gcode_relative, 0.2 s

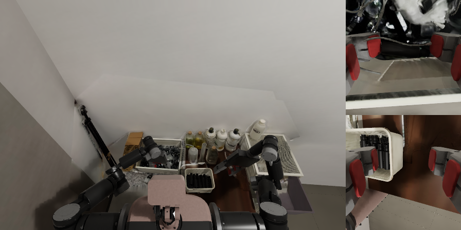R 355 -334 154, 4 37 -93, 0 -93 -37, 95. L 451 85 11, 5 -12 -99, -22 -97 10, 70. Camera -126 -27 1223, 69 2 -73, 0 -100 -2

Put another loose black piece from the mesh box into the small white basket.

T1 G91 G1 X0.0 Y0.0 Z0.0 A0.0 B0.0 C0.0 S94.7
T2 G91 G1 X5.2 Y-1.6 Z11.6 A-0.5 B-0.4 C0.0 S64.7
